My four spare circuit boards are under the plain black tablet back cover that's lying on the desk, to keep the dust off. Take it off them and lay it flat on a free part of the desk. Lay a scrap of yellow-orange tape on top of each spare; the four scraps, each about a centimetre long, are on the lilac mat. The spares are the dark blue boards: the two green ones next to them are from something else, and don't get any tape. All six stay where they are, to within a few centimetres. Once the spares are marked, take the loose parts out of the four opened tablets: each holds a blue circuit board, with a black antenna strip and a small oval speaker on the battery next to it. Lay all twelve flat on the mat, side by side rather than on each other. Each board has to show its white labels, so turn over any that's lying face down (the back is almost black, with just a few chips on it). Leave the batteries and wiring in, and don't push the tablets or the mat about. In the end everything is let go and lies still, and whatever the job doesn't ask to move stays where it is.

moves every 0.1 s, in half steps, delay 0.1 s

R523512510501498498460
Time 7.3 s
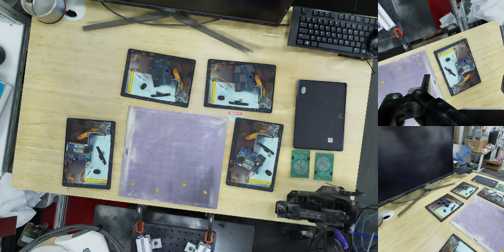C590 R433666197474596491412480543089e476615087

R546522519501496498460
R590542540502494497460
R626558559506492495460
R652572571506490495461
R661578575506488495470
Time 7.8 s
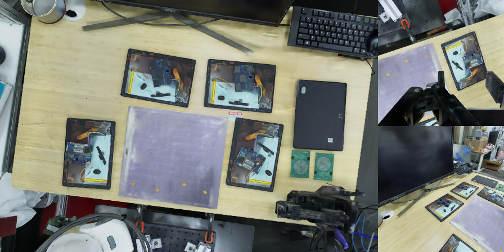C590 R448673203476597492411482541047e476614090

R665582576505486494479
R664582578506486492489
R663580577506486492500
R663580577504486491500
R664578578504486491500
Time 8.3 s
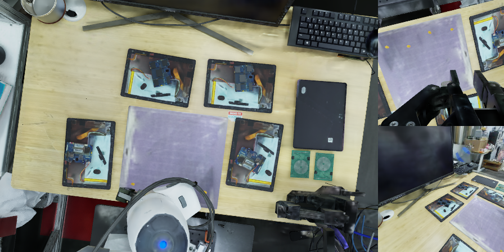C590 R478688216481598494407484534026e477609102

R666578579504484491500
R667578580503484492500
R668574583503484492500
R671574585502486491500
R674574588503486490500
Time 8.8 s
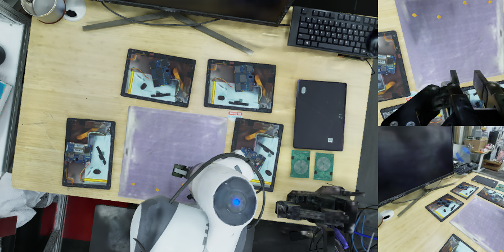C590 R507703228485599496405486526026e482605121

R674576588503484490500
R676576589503484490500
R676578589501484488500
R677580590501484488500
R676582592500486490500
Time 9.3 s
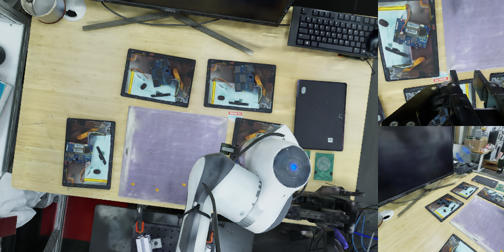C590 R537718241490600498402491519026e490607145

R676584592502486491500
R672588594503486492500
R671590595505486494500
R669596594505486494500
R668600596505486494500
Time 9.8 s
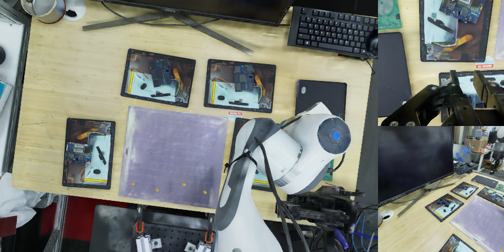C590 R567734253496600498401496511026e502619168

R661610593505488494500
R653618592505488494500
R614618578505490496500
R579612561504492498500
R545582546506494499500
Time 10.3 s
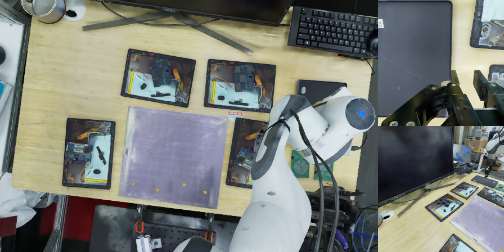C590 R590755263500600497400500505026e515637184

R524552538506496499500
R516520532507498500500
R512500527507498500500
R512492521507498500500
R510492517507498500500
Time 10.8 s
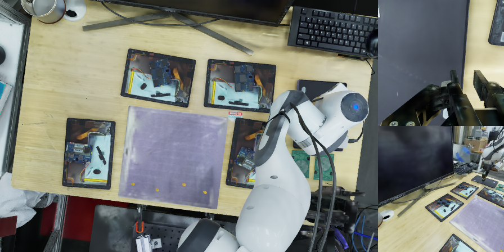C590 R593763266501600497400501504026e518645188

R509494514506498502500
R508494513506498502500
R509496512
R506498509
R502502507
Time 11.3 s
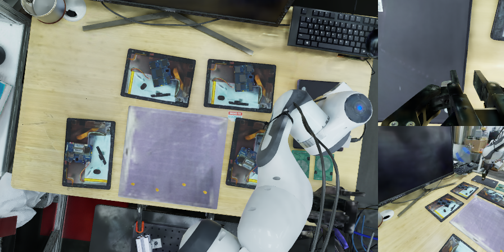C590 R594761267500600500400500504026e519646188

R499504504
R499502502
hold
hold
hold
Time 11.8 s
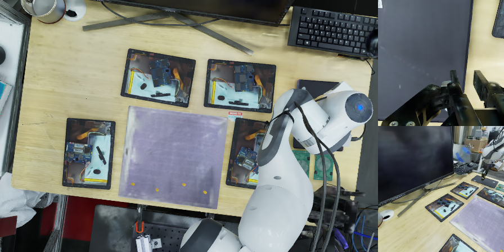C590 R594762268500600500400500503026e519647188

R499502502498506499500
R496508505498512499500
R494510508498516499500
R494516508498514499500
R495518506498510499500
R496518505498508499500
R499520504500506497500
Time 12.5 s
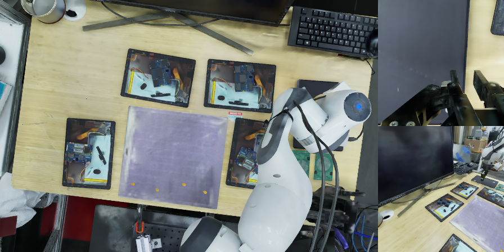C590 R593764269499600500400499508026e520648189

R499520504500506497500
R498518503500506497500
R498518503498506499500
R498518503498506499500
R498516503
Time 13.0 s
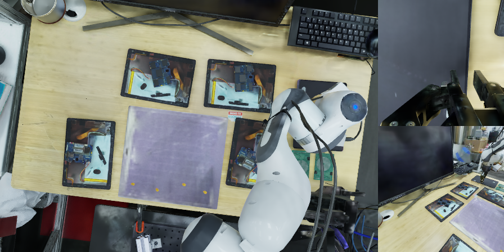C590 R593768269499600500400499508026e520650190

R499518504
R499518504
R499518504
R499518504
R499520504
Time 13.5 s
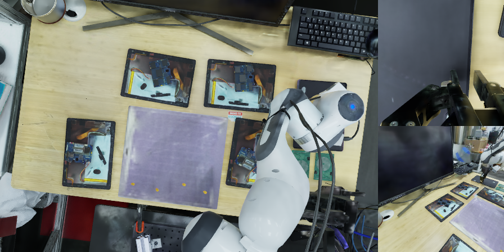C590 R593771269499600500400499508026e521651191

R499518504
R500500500500500500500
R500500500
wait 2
R500500500500500500474
R500500500500500500474
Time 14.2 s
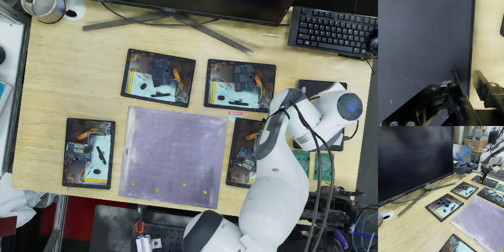C590 R593772269499600500400499508023e521652191

R500500500500500500477
R500500500500500500487
hold
hold
hold
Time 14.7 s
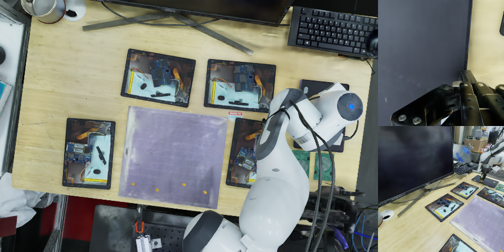C590 R593772269499600500400499508003e521651191

R501484498
R501468498
R488438499498498499498
R474410495498494499498
R417402491497484500498
R363406483494474501498
R313432473493464502498
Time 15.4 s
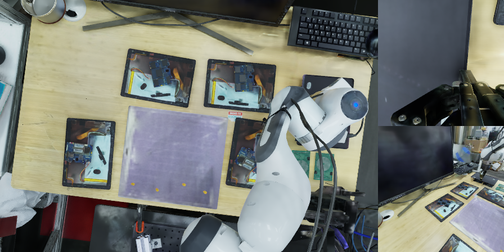C590 R589761273500600503400500503003e517646189

R288452466492460501498
R284468461496458499498
R292476457497458498498
R299478455498458496498
R305478457498458496498
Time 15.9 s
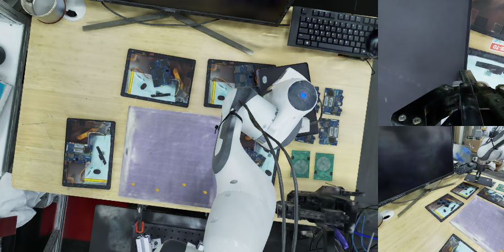C590 R551757274498600500403498478003e503631184

R307478461498458496498
R311478466501458496498
R313480470501458496498
R316482472501458496498
R319484475501458496498
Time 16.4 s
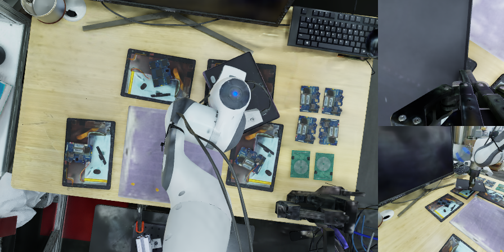C590 R513756274498600500412498452003e492624180

R321484479501458496498
R323486483501458496498
R325486487501458496498
R327488488502460494498
R327490491502460494498
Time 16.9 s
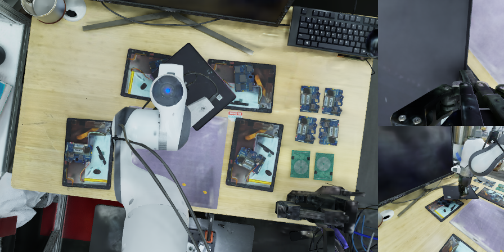C590 R476755275497600499429497429003e482622178

R329492495502462494498
R329494502502462494498
R328498506501462496498
R328506509499462494498
R327510511498464493498
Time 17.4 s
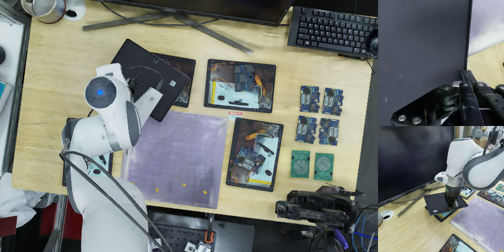C590 R441754275497600502451500413003e472624180

R327512511496464492498
R326514512496464492498
R326516515496464492498
R338536516496466492498
R350554517498468493498
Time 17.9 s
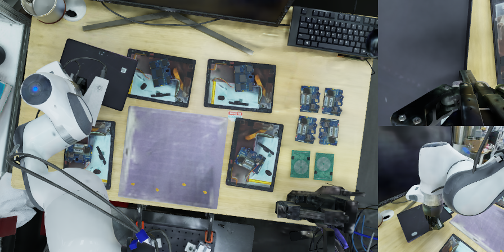C590 R406755276497600501475500403003e462633186

R398572516498476493498
R440584513498484493497
R480574510499492492498
R499558512499494492498
R503538510500496493498
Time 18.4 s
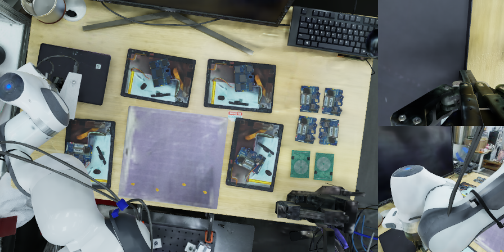C590 R392769277498600499484498401003e455644193

R501524508502496494497
R502512507502496494520
R502506504502496494520
R502502504503496492517
R503500500503496492508
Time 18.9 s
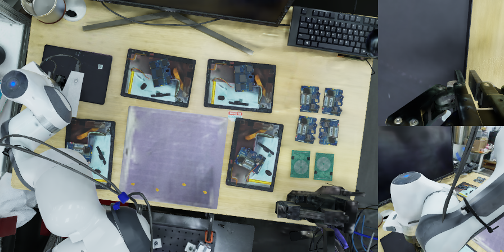C590 R391771278497600499484498401022e454648194

R504488498502496494500
R504476498502496494500
R523466472502502494506
R543458442500506493506
R579462394499514492500
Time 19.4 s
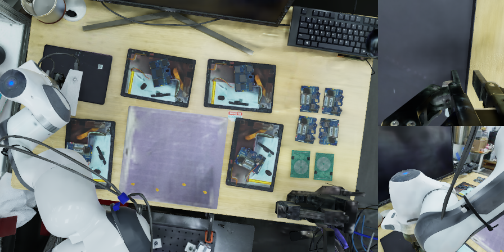C590 R392769279497600500484499401029e455644192

R608468356500522493500
R629476327499528494500
R642480309499532494500
R648480301500534497500
R650478300501534496500
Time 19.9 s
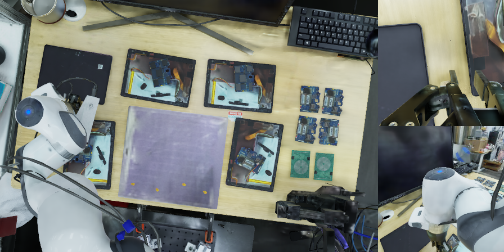C590 R408767257499600499471499404029e462629182

R648478301501534496500
R647476303502536497500
R646476307502536497500
R644476311502536497500
R637478320504534498500
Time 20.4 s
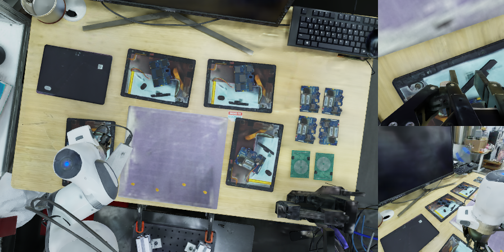C590 R431767226499600498454498411029e468614164

R628480331504532498500
R602488367504524498500
R581494398505516496500
R552500437505510496500
R533504462504506498500
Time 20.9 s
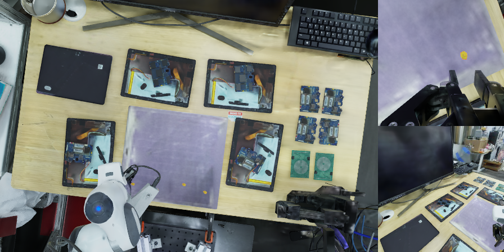C590 R447768205500600499442499418029e472608150

R520502477
R515500484
R512500484
R512500484
R512500484
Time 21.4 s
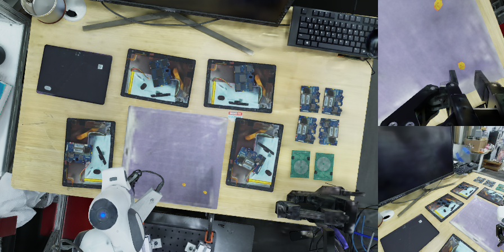C590 R448768204500600499442499419029e472608148

R512500484
R510498487
R507496490
R505494496
R503494500
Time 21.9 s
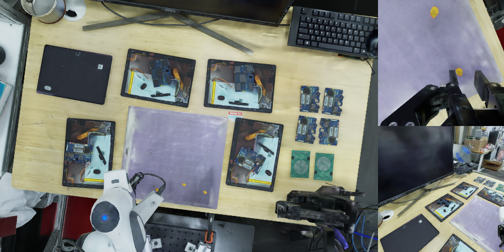C590 R450769202500600499440499420029e472607148

R500494500
hold
hold
hold
hold
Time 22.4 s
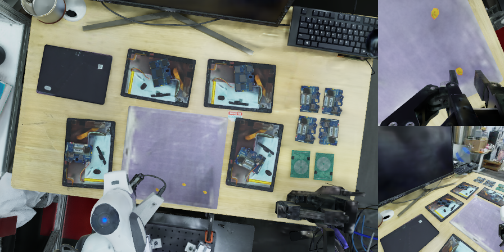C590 R450768202500600500440500420029e472607147

hold
R499506504
R498510509
R499514514
R499514514
R501520516
R499526514
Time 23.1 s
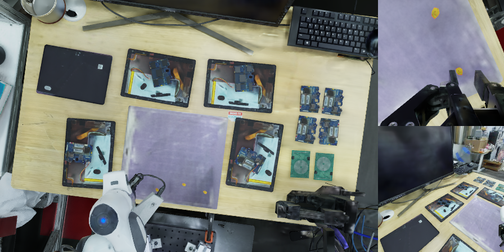C590 R450768202501600500441501419029e472607147

R499528514
R499532514
R498534513
R498532513
R495534514
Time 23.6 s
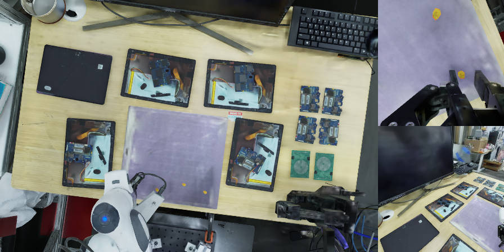C590 R450771202501600500441501420029e472608151

R493534512
R492532511
R492534511
R492534511
R493534512
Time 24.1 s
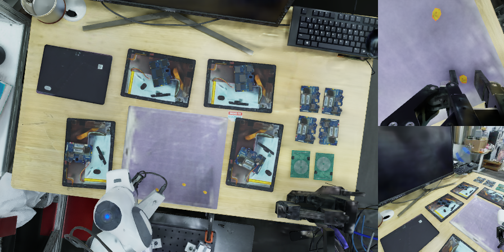C590 R450774202501600500441501420029e472610156

R500500500
R500500500500500500500
hold
hold
hold
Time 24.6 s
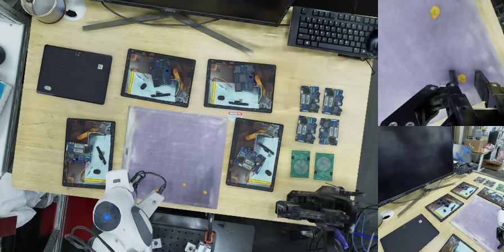C590 R450773202501600501441501419029e472610156

R502500501500500500472
R502500501500500500472
R502500501500500500475
R502502501500500500485
R502502501500500500492
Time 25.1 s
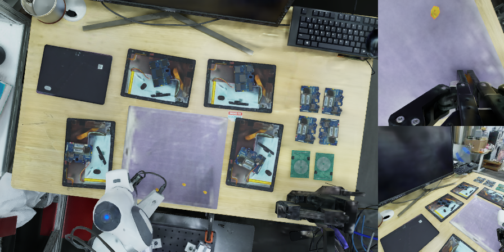C590 R450773202501600501441501419008e472610156

R500502500500500500492
R500502500500500500492
R500488500
R500474500
R518446506498504499492
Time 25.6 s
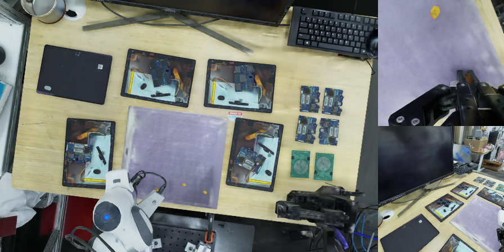C590 R449773202500600501440501420008e473609153

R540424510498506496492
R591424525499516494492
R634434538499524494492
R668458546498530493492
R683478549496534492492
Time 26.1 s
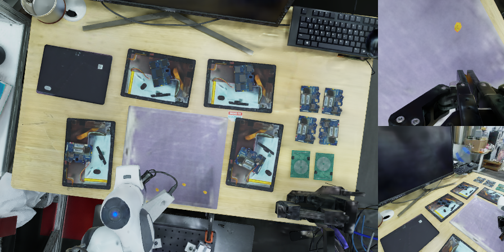C590 R465762208503600501430503429006e475606143

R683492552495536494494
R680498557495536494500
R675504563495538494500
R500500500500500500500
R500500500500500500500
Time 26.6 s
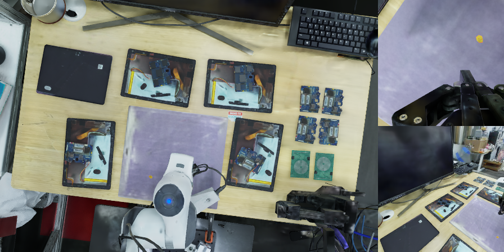C590 R498760216508600500417507445000e481606143

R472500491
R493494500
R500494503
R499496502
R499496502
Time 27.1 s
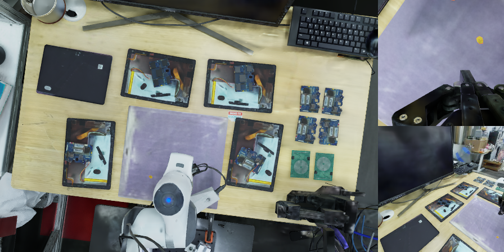C590 R494760215508600500418507443000e481606144

R499496502
R472496497502498504500
R448498493504496508500
R396498485506488512500
R358498479508482516500
R346514475510480517528
R352530474510480517528
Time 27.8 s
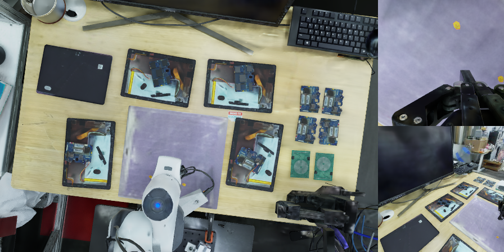C590 R478760213501600503420502440003e478606142

R402544481506484512524
R446556489502488507516
R478554499500492503507
R492550504
R492536507
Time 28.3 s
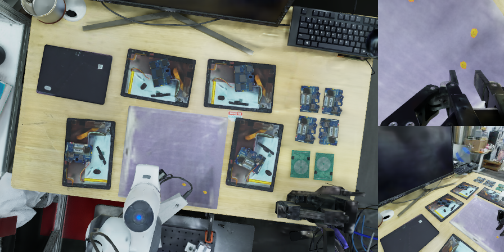C590 R467766209496600506423501436028e475607146

R487526510
R486518512
R486514512
R486512512
R487512510
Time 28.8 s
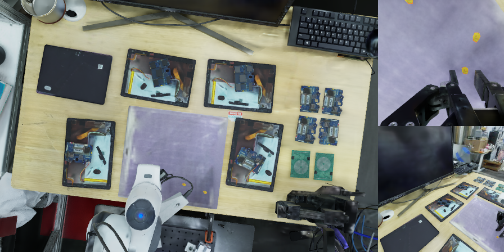C590 R466768210496600506423500436028e475608150

R488512509
R492510507
R495506504
hold
hold
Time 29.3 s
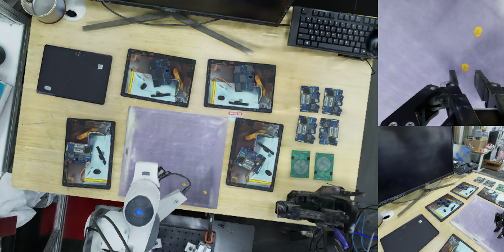C590 R465770211495600506424500435028e474609153

R501496498
R503496500
R503496500
R501496498
R501496498
R501496498
R501496498
R501496498
R501496498
R502496497
R502498497
R502498497
R504500495
R502500497
hold
